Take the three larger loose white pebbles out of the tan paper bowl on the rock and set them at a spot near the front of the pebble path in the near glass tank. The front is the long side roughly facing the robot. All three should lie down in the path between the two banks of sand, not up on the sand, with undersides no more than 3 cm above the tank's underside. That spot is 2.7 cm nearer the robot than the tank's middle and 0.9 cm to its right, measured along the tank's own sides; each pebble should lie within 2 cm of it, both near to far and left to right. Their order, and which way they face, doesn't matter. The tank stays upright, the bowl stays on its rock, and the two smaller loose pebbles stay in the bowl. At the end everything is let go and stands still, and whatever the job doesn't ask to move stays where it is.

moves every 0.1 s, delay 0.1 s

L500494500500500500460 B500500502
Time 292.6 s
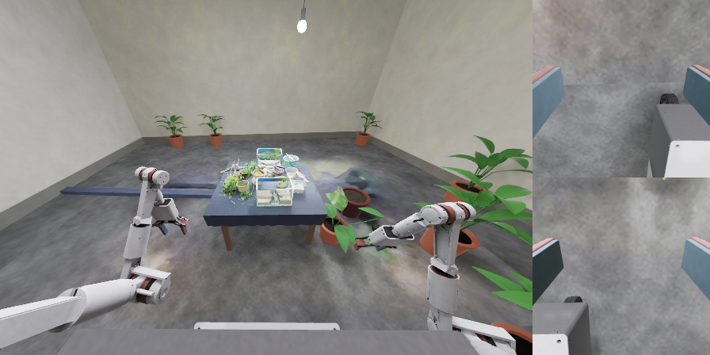C533 R602649339499595531600502497079e622647276 L397649356500600501600500501079e394636302 E500534

R502498499 L503487499500501500460
R503498499 L503485500500501500460
R502499499 L502485500500501500460
R502499499 L502485499500501500471
R501499499 L503488499500501500484
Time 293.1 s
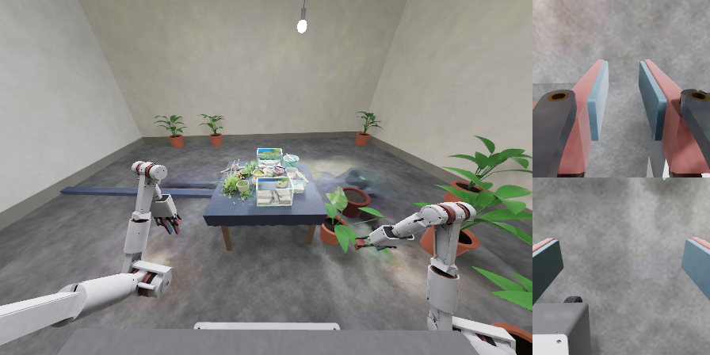C533 R602649339499595531600502497079e622647276 L396642355499600501600501502008e395633305 E500534

L503487500
L503486500
L502485500
L502485500
L502485500
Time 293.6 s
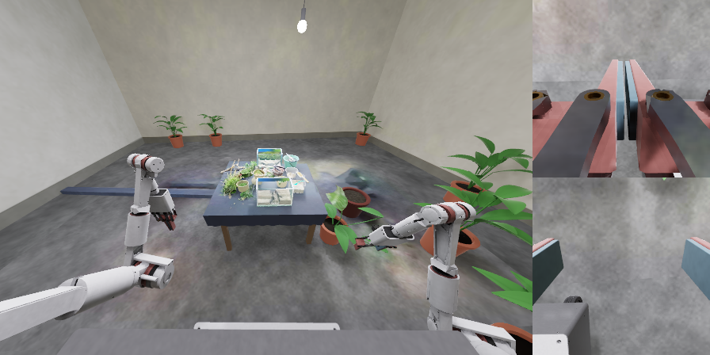C533 R602649339499595531600502497079e622647276 L397636356499600501600501502002e396629309 E500534

L503487499
L503493499e508497504
L502498500
L503500499
L502500499
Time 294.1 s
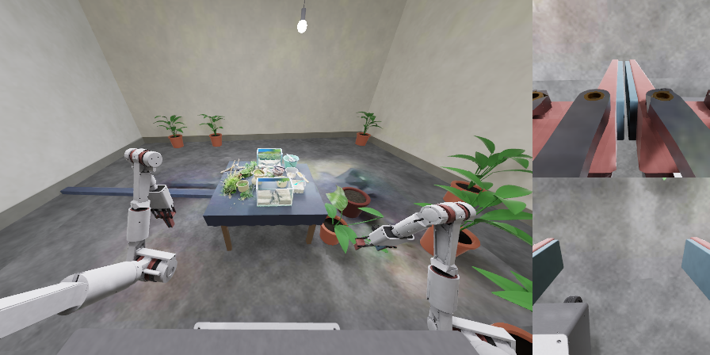C533 R602649339499595531600502497079e622647276 L397633356499600501600501502002e398627312 E500534

L502499499
L502499499
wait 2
B505500496
B510500492
B515500488
B518500487
B519500484
B520499484
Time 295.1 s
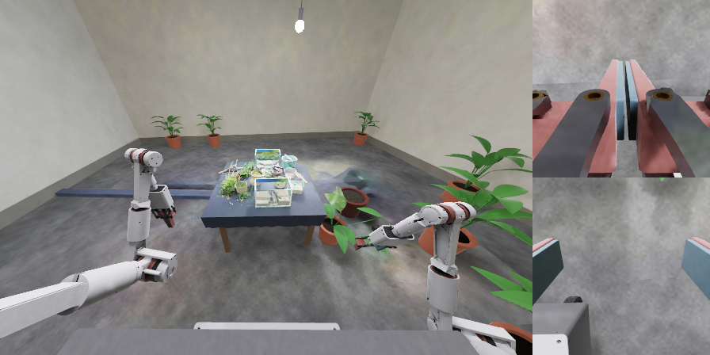C534 R603649340500595531600502497079e623647276 L398632357499600501600501501002e399626313 E500534

B520499483
B520499483
B520499484
B520499484
B520499484
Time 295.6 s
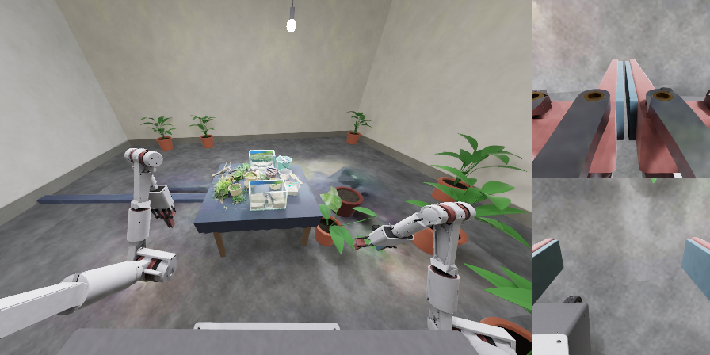C533 R600647342500595531600502496079e620645278 L396630361499600501600501500002e396624317 E500534

B520499484
B520499483
B520499483
B520499483
B520499484
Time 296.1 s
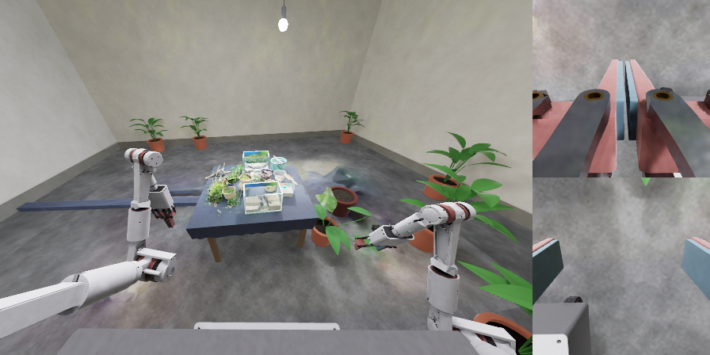C534 R604650338499595531600502497079e625647275 L400633355499600501600501501002e400627311 E500534

B520499484
B520499484
B519499484
B519499484
B519499484
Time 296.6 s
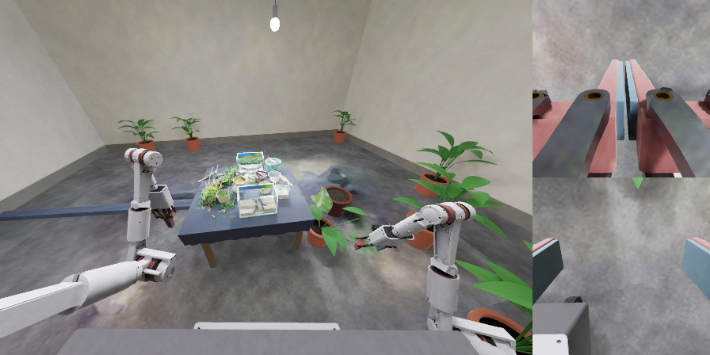C533 R599647339500595531600502496079e619645276 L395631357499600501600501500002e395625313 E500534

B520499484
B520499483
B520499483
B520500483
B520500483
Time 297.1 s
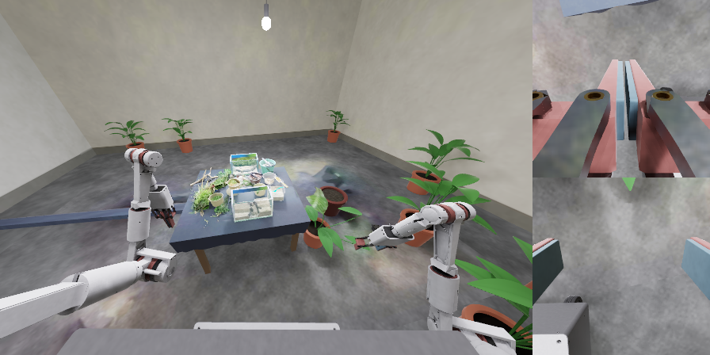C534 R606644341499595531600502497079e627641277 L402627358499600501600501501002e402621314 E500534

B520500484
B520499484
B520499484
B520499484
B520499484
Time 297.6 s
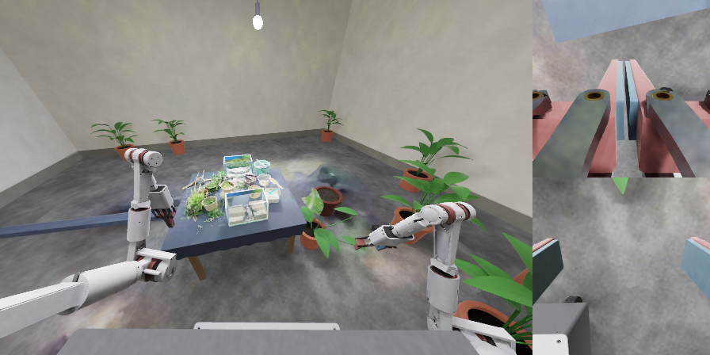C533 R601646342500595531600502497079e621644279 L396630360499600501600501500002e397623316 E500534

B520499483
B520499483
B520499483
B520499484
B520499484
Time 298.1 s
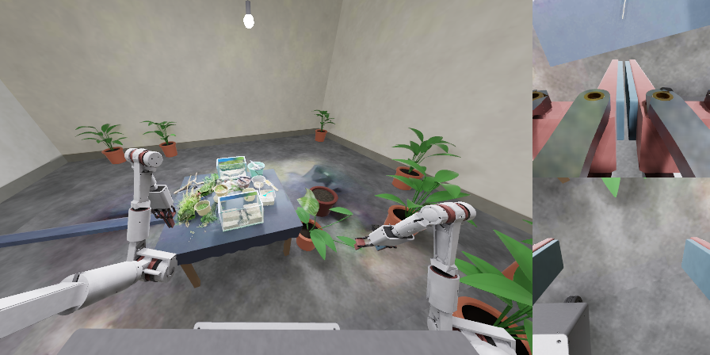C533 R601650341500595531600502497079e621648277 L396634358499600501600501501002e397628314 E500534

B520500484
B520500484
B520500483
B520499483
B520499483
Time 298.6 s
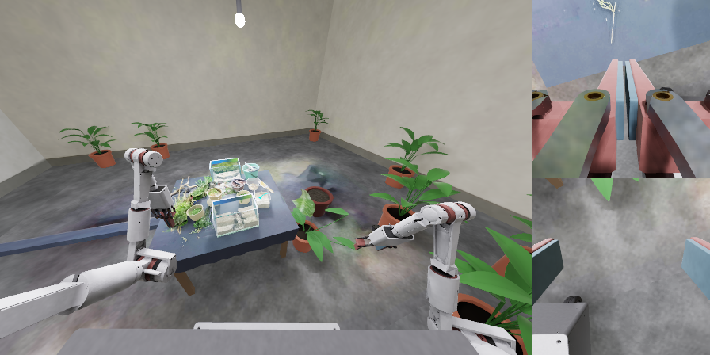C533 R602648340499595531600502497079e623646277 L398632356499600501600501501002e399626312 E500534

B520499484
B520499484
B520499484
B520500484
B520500483
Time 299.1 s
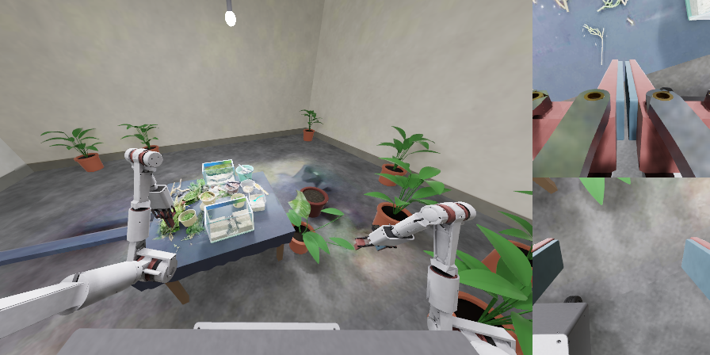C533 R608646343500595531600502496079e628644279 L404630361499600501600501500002e404624317 E500534

B520500483
B520499483
B520499484
B520499484
B520500484
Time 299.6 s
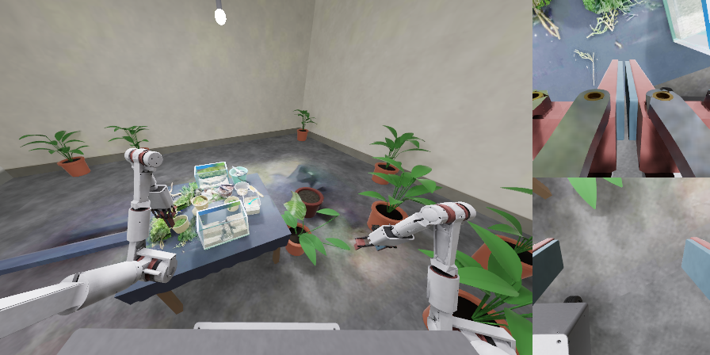C533 R604647343499595531600502498079e625645279 L400631358499600501600501502002e401625314 E500534

B520500484
B520500483
B520499483
B520499484
B520499484
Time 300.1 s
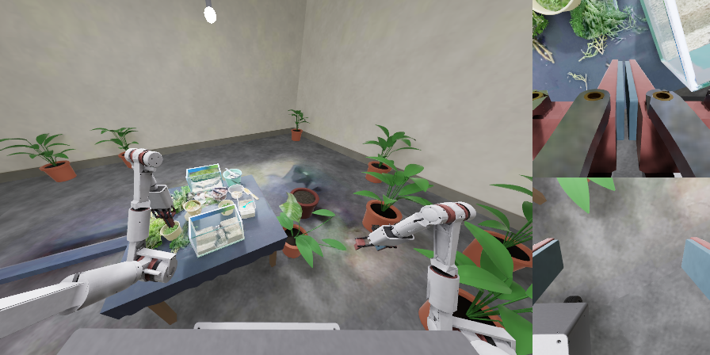C534 R604649341499595531600502497079e625646278 L400632357499600501600501501002e400626313 E500534

B520500484
B516500488
B511500492
B506500495
hold
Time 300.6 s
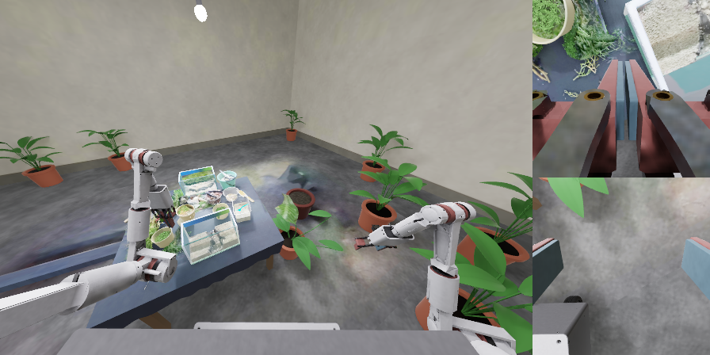C534 R599651336499595531600502497079e619648273 L395634352499600501600501501002e395628308 E500534

hold
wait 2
L500500501e500500500
L501500504500497500500e500498501
L501499508500494500500e498496503
L502499512500492500500e497494505
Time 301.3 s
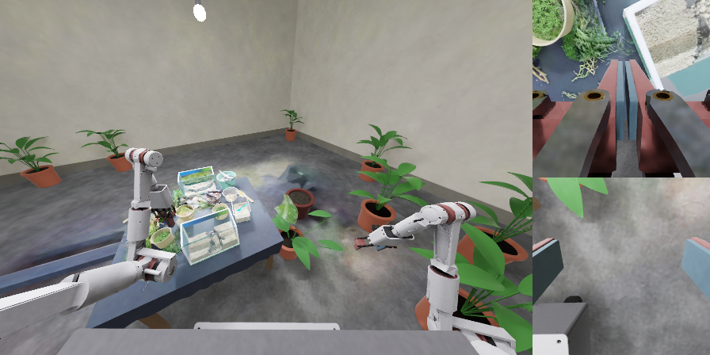C534 R599651336499595531600502497079e619648273 L395634353499600501600501506002e395627308 E500534

L502499516500489501500e497492506
L503499518499487501500e496490508
L503499521499485501500e496488509
L502499523499483501500e495487509
L503499524499482501500e494486510
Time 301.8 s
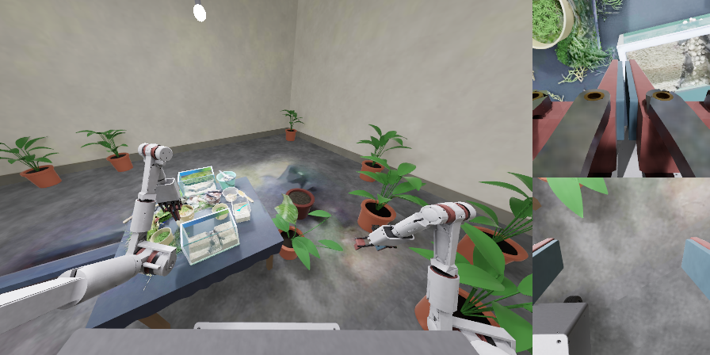C534 R599651336499595531600502497079e619648273 L397634363498600499595502532002e393622312 E500534

L502500524499480501500e494485510
L502501525499478501500e494484510
L501501526499477502500e494483510
L500502525499476502500e494482510
L499502524500476502500e494482510
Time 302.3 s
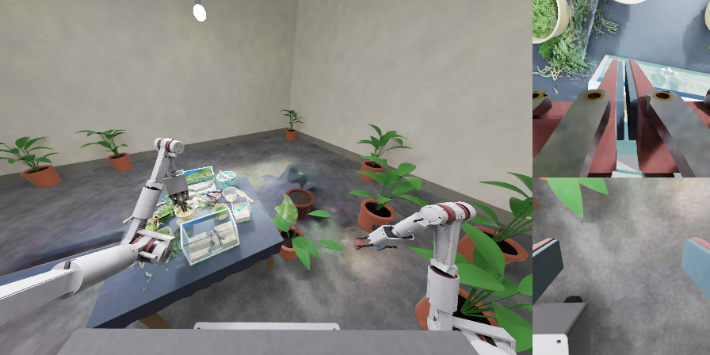C534 R599651336499595531600502497079e619648273 L398635377497600496573505568002e390614318 E500534

L498502523500475502500e493482509
L497503522499475502500e493481509
L495503521499475502500e494481509
L494503519499475502500e494482508
L494503518500476502500e494483507
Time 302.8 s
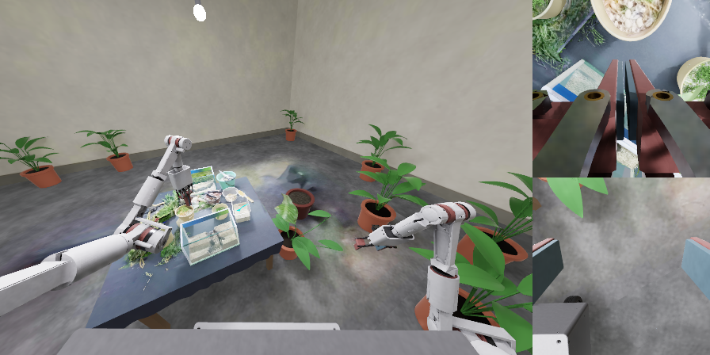C534 R599651336499595531600502497079e619648273 L397637388496600494533507594002e387605322 E500534

L493504516500477502500e494484506
L492503514500479501500e495485505
L492502512500481501500e495486505
L493502510500482501500e496487504
L494502508500485501500e497489503
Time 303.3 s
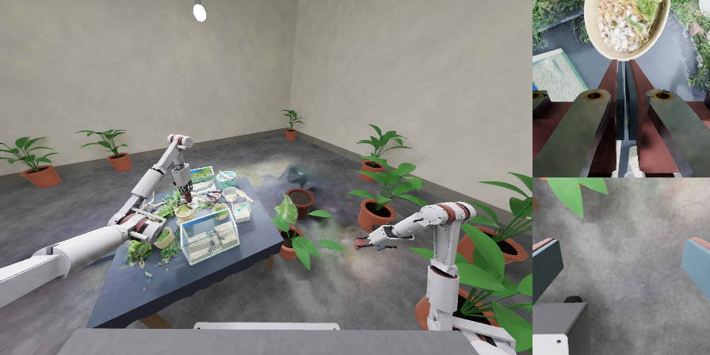C534 R599651336499595531600502497079e619648273 L393639395496600492495508600002e385598325 E500534

L495502507500488501500e498491503
L495501505500491501500e498493502
L497500502500495501500e499496501
Le500498501
hold
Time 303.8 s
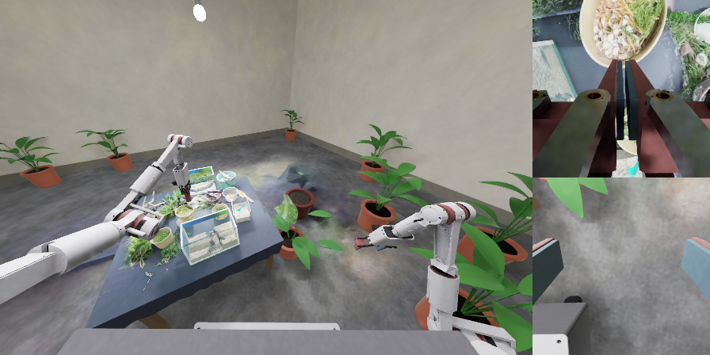C534 R599651336499595531600502497079e619648272 L391640397496600492481508598002e382596324 E500534

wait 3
L495517497e489509494
L487548486500501500500e468528481
L485556479e463532476
L490531486e480517486
L496507496
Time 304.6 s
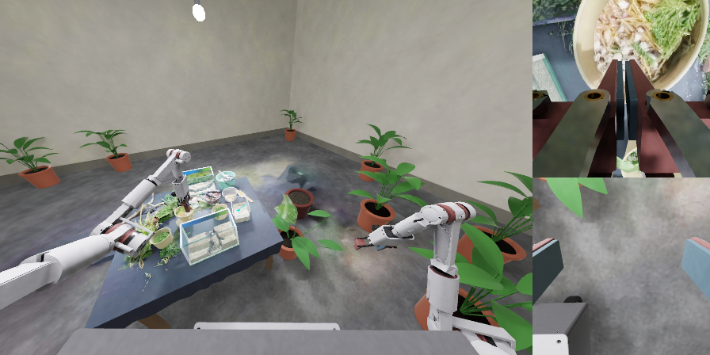C534 R598651336499595531600502498079e619648273 L387656391496600491482508598002e373603319 E500534

hold
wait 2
L502502501e500498501
L504508503e498497501
L503509503e497497501
L501505501e498498500
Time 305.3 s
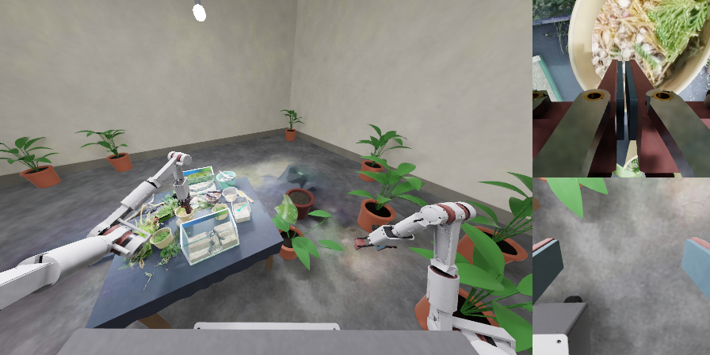C534 R599651336499595531600502497079e619648273 L388658393496600492482507598002e372604319 E500534

L500501500
hold
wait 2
L500501500e499498500
L501503500e496497500
L500503500e496497500
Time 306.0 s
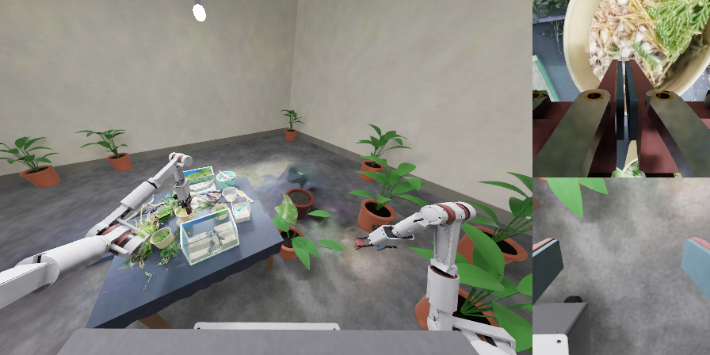C534 R599651336499595531600502497079e619648273 L389659393496600492482507598002e371603319 E500534

Le498498500
hold
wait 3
L497500504e500495502
L490500510e500488505
L487499511e500487506
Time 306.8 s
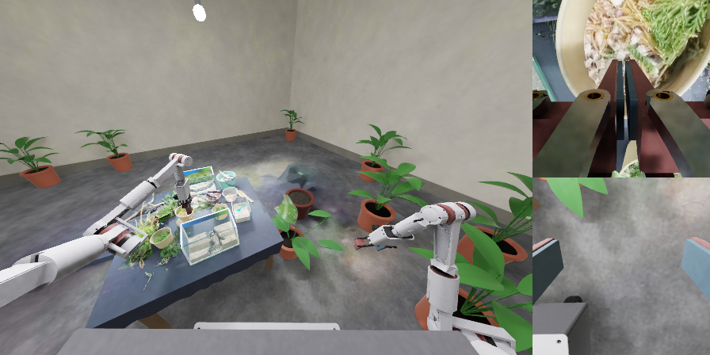C534 R599651336499595531600502497079e619648273 L387660395496600492482507598002e370601319 E500534

L493499506e500492503
L498499501
hold
hold
hold
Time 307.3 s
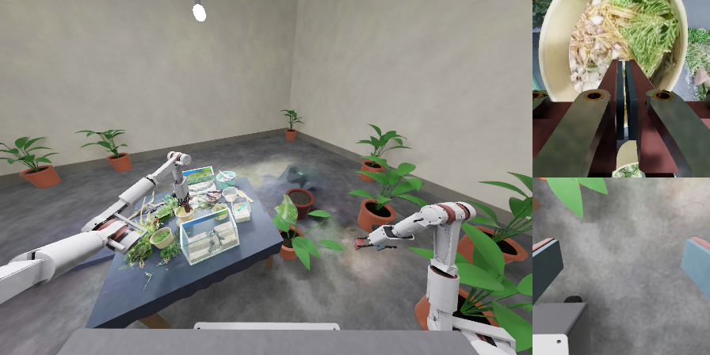C534 R599651336499595531600502497079e619648273 L385659396496600492482507598002e369599320 E500534

hold
L500500501501504499500e498500499
L498499503503514499500e490503495
L497498504506524499500e482506490
L498497502508530499500e476509485
L499497498508531500500e474509483
L500498496506527500500e478507485
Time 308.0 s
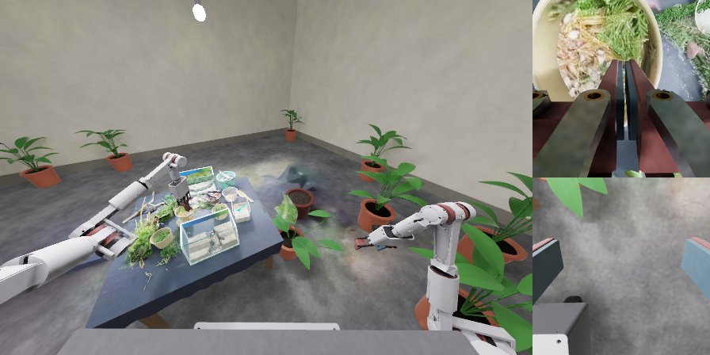C534 R599651336499595531600502497079e619648273 L385658398497600505526496597002e362601316 E500534

L500499496504517500500e486504490
L499500498502506501500e494501496
hold
hold
hold
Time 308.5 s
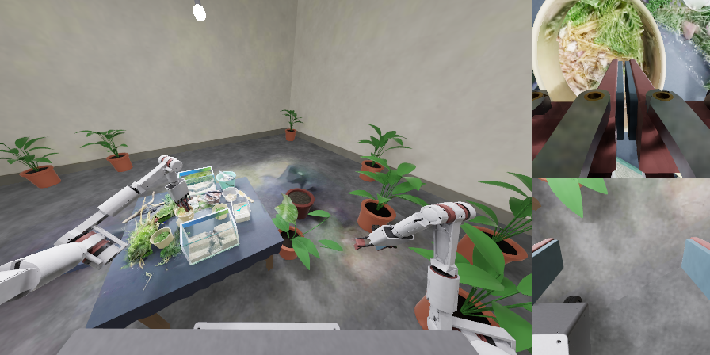C534 R599651336499595531600502497079e619648273 L385658397497600509540493591002e357603312 E500534

hold
L500500500500500500510
L501500500500500500510
L500499500500500500507
hold
hold
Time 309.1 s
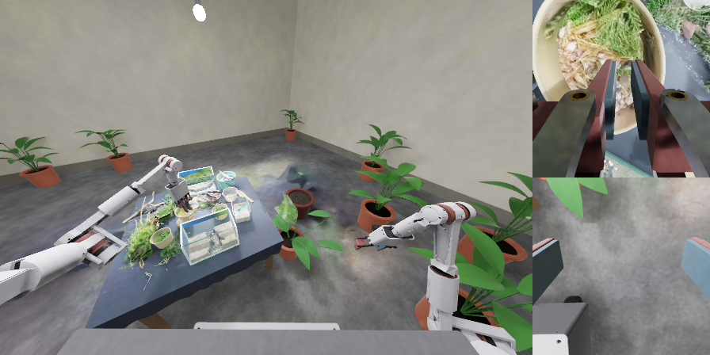C534 R599651336499595531600502497079e619648273 L385658397497600509540493591011e356603312 E500534

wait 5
L503501495e496500497
L508504483e487501492
L508505480e485502490
L503503489e492501495
L500501497
hold
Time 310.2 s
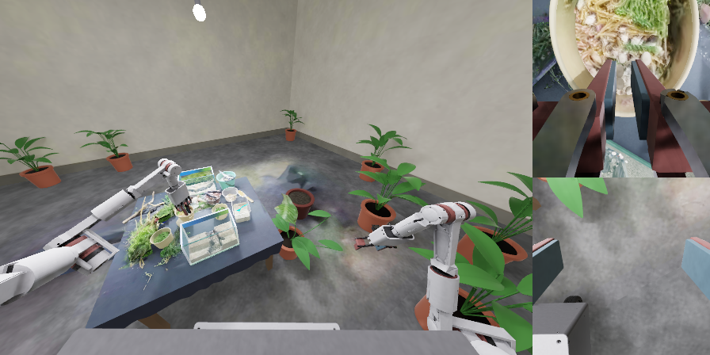C534 R599651336499595531600502497079e619648273 L387659391497600509540493591011e353603309 E500534

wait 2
L500502500e500500500
L501506499e498500499
L501506498e498501498
L500503498e499501499
hold
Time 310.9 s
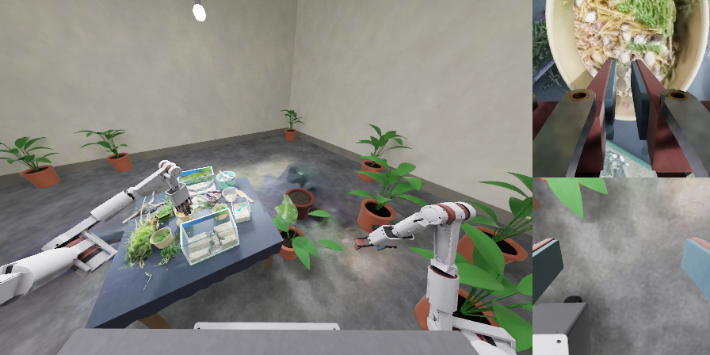C534 R599651336499595531600502497079e619648273 L388661391497600509540493591011e352603309 E500534

hold
hold
hold
L500500500500500500495
L500500500500500500495
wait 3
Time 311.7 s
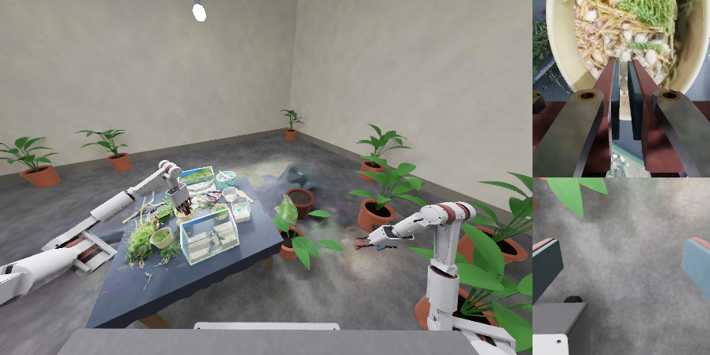C534 R599651336499595531600502497079e619648273 L388661391497600509540493591006e351603309 E500534

hold
L500500500500500500507
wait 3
L498499500e496495500
L494498501e489486500
L491497501e488484500
L493498500e493491500
hold
hold
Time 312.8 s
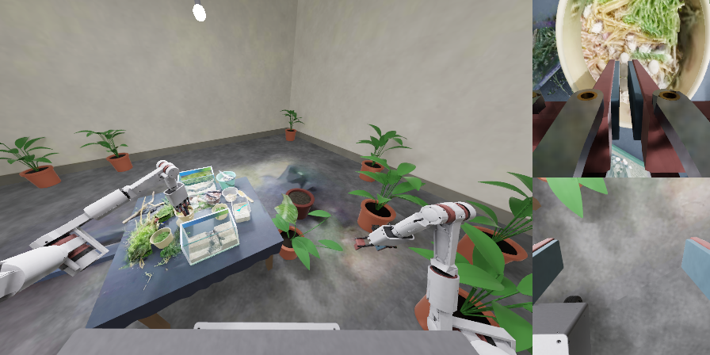C534 R599651336499595531600502497079e619648273 L386660391497600509541493591006e349599309 E500534

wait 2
L501491502500502500500e505501503
L503470507500507500500e517503510
L504449508500511500500e530505517
L506443502498512499500e538505519
L506452496497510497500e537503517
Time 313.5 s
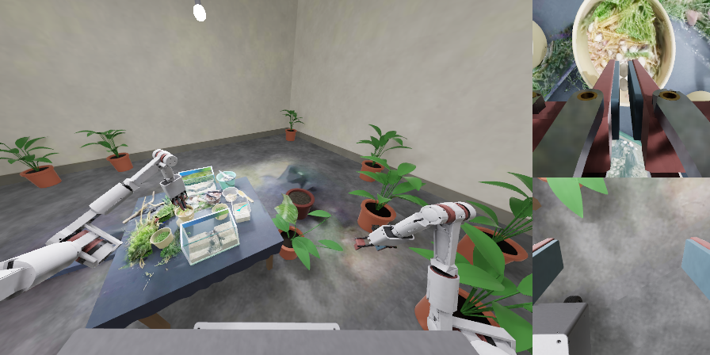C534 R599651336499595531600502497079e619648273 L385643391497600507553496585006e356601313 E500534

L506470495497506497500e525502511
L504488498499503498500e511500505
L502497500
hold
hold
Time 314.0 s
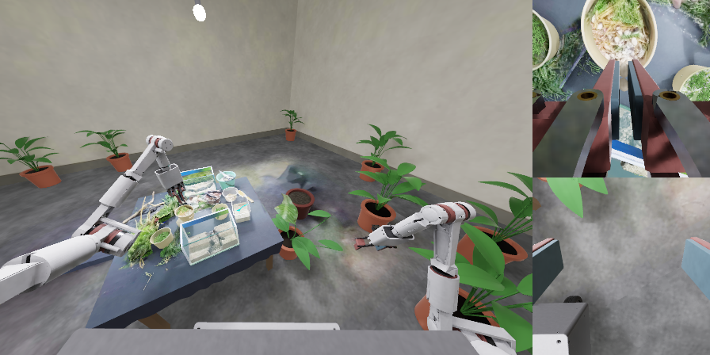C534 R599651336499595531600502497079e619648273 L387635390501600504558496581006e367602317 E500534

hold
L516502493499504500500e508505501
L556504472495514498500e529517504
L593504448492524497500e551529504
L603501433492530496500e563534501
L586497435494528496500e560530496
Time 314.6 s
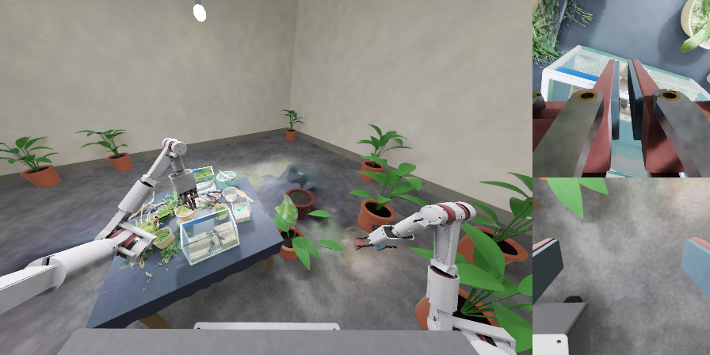C534 R599651336499595531600502497079e619648272 L417636371503600494579501561006e379609318 E500534

L554496455497518497500e541520495
L522498482499507498500e517508497
L504500497
hold
hold
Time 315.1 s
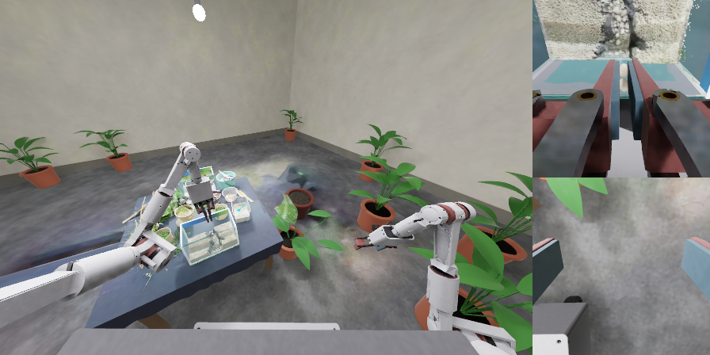C534 R599651336499595531600502497079e619648273 L432635360505599491589499547006e392618315 E500534

hold
L501511501e496505496
L502539503501500500500e486517487
L500570503502500501500e476529475
L497587498e471534468
L495583492500502502500e473529469
L495557491500502502500e482519478
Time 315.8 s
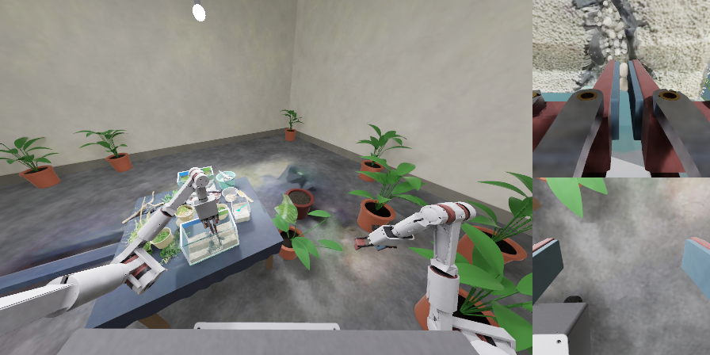C534 R599651336499595531600502497079e619648273 L432668360505600493589499546006e384627307 E500534

L497524494e492508490
L499504498
hold
hold
hold
L500500500500500500514
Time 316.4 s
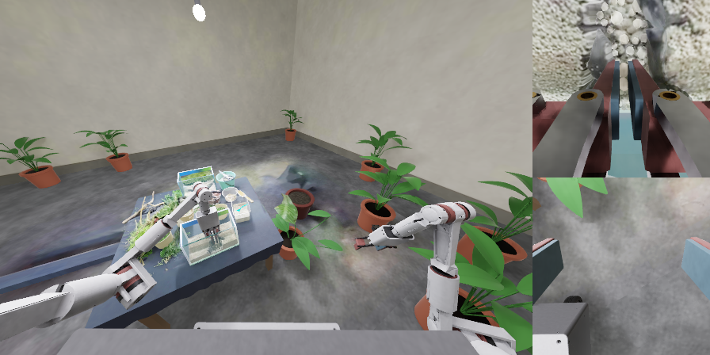C534 R599651336499595531600502497079e619648273 L432674359504600493589500546006e381631303 E500534

L500500500500500500508
L499500500500500500505
hold
hold
hold
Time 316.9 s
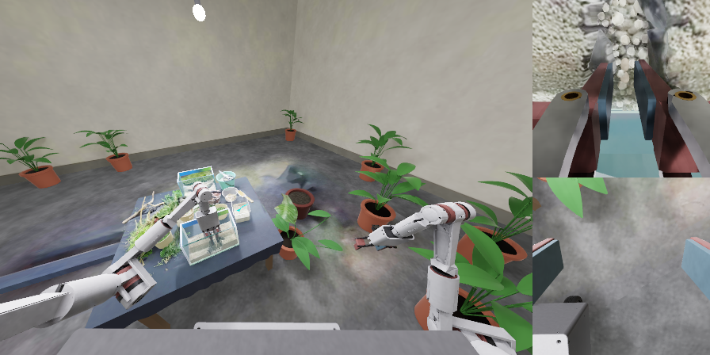C534 R599651336499595531600502497079e619648273 L432674359504600493589500546015e381627305 E500534

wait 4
L501475502e501489511
L502422503498499498500e504463533
L499382501498499498500e506441547
L495400500500501499500e506447537
L498454501e503475516
L500490501
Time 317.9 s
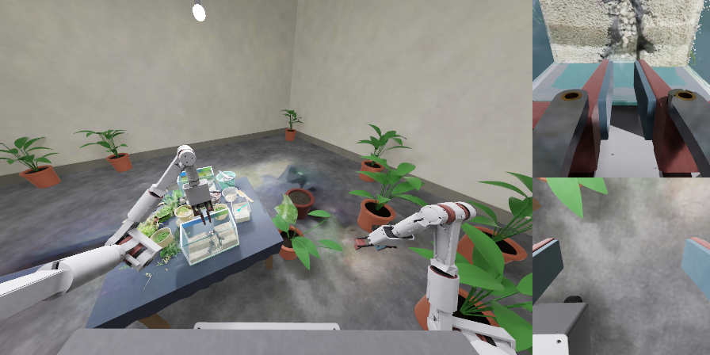C534 R599651336499595531600502497079e619648273 L429635359505599491589500546015e382612317 E500534

hold
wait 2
L499500504500497501500e500499500
L494500513501488501500e499498501
L487500523502477501500e498497501
L479499533502468502500e497495502
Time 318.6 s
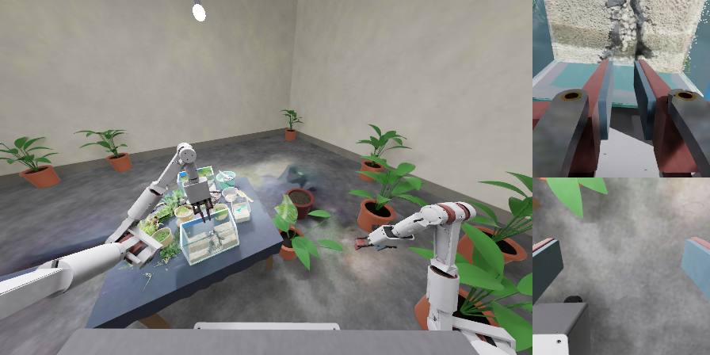C534 R599651336499595531600502497079e619648273 L428635363505600493579500561015e382611318 E500534

L472499539502462502500e497492503
L465498542503457502500e496492503
L459499542503454502500e496492503
L456500539503455502500e496491503
L456501534502457502500e496491503
